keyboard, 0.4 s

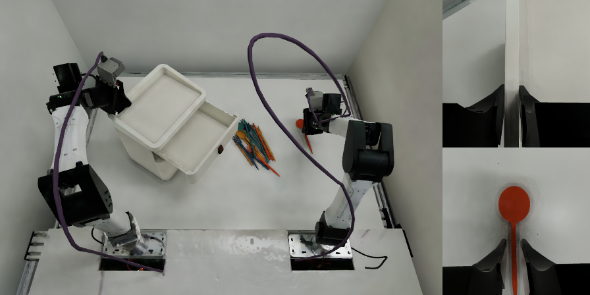R 364 927 628, -12 78 61, 98 1 19, 15. L -293 697 575, 48 52 70, 83 -2 -56, 16. Camera 964, 2 87 50, 100 -2 0

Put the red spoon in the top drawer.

R> a1 f16 s5 k2 L> x16
